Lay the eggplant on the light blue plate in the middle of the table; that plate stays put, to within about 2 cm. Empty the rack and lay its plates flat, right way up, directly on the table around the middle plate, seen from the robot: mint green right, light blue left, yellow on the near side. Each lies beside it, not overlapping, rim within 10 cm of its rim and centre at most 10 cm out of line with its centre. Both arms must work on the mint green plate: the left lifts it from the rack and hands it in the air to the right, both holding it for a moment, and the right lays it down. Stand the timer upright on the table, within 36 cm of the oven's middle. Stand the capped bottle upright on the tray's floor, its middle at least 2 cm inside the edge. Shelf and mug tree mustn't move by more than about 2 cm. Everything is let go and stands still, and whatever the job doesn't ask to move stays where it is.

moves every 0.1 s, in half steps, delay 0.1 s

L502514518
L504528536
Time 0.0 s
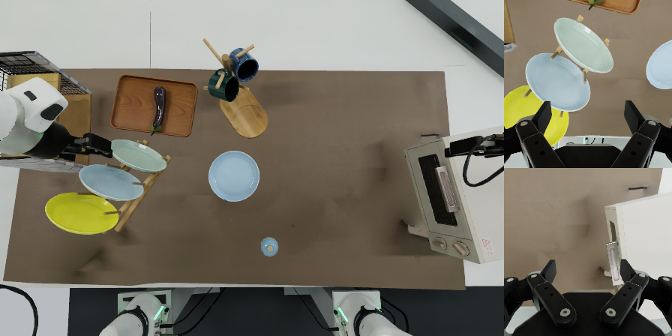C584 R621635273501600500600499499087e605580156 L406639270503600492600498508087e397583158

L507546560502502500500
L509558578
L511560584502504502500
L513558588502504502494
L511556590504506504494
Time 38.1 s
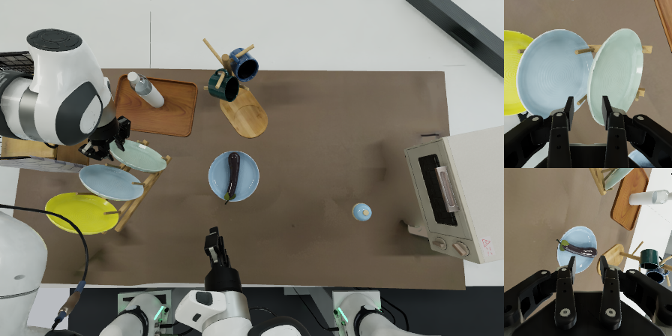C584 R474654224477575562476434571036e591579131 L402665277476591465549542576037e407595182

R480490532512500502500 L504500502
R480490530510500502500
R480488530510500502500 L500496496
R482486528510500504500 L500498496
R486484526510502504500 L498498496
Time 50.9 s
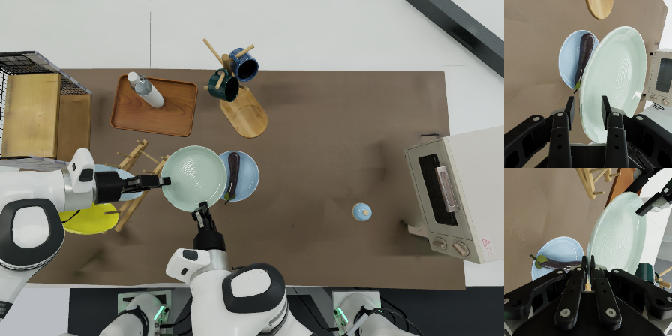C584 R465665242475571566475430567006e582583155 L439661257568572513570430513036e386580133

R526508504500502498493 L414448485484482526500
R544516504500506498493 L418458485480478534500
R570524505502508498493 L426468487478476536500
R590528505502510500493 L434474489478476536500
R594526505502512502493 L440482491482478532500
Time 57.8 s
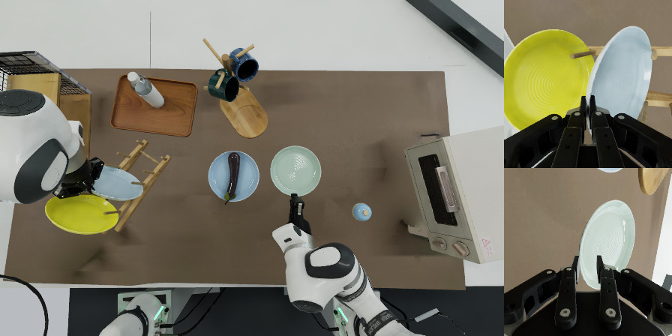C584 R535701246505575566506433574027e592579142 L384666251473589463549545574006e397583157

R574344507466494502500e599500375 L500362494
R562376501472492506500e589502403 L500382498
R572382501470492506500e599506421 L504386502510494498493
R580390499468492506500 L506394506520486500493
R572408497470492504500 L526420498528476500493
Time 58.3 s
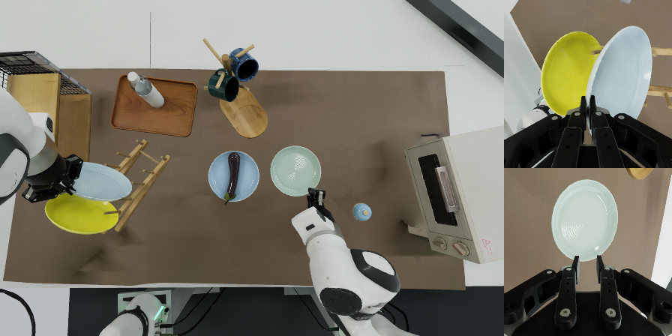C584 R546682251505584554505446584027e601579129 L384648250475591467547542578006e396582153

R556420499472492506500 L544444490536470500493
R528452496480494504500 L570480479540468498493
R504476494488494504500 L590512471542468496493
R490496490492494504500 L600532461542470496493
R486502486492494504500 L602542457542470496493
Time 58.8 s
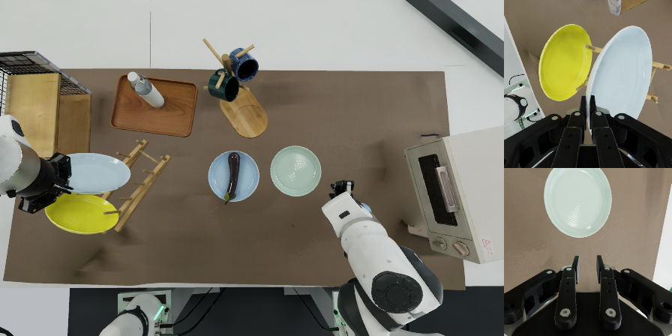C584 R557669253505589545505455589027e610580124 L393641250479597487527518595006e395580139

R488502486492494504500 L578532461530478498493
R490502488492494504500 L576532461530478498493
R492500492494494504500 L578532465534476496493
R496498496 L564524475528482496493
L570528469530480498493
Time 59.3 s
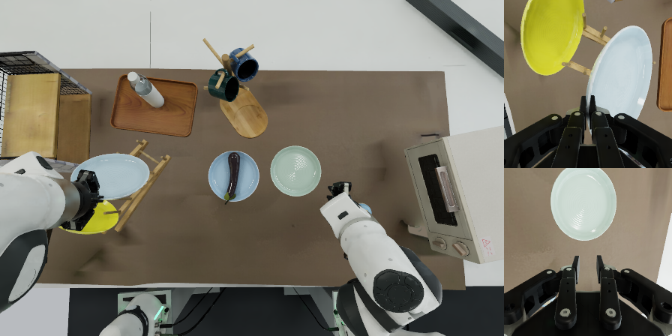C584 R555670251502591542504458591027e611580125 L406648245479598505511497599006e394581123

L574530469532478498493
L560522475526482498493
L564526471530480500493
L566528471534478500493
L552520477528482502493
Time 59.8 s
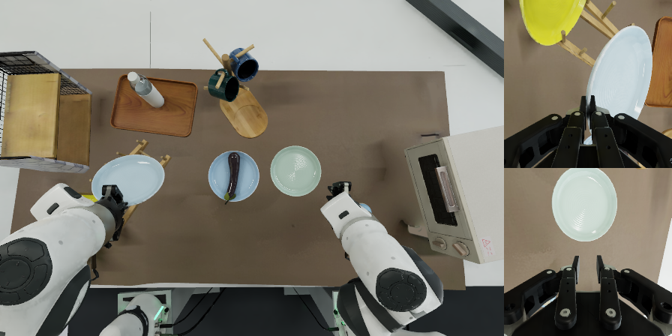C584 R555670251501591542504458591027e611580125 L418655241480596520496479598006e394583112

L552524475532480504493
L554526477536476504493
L540518484530480504493
L544524482532480506493
L546526483536476506493
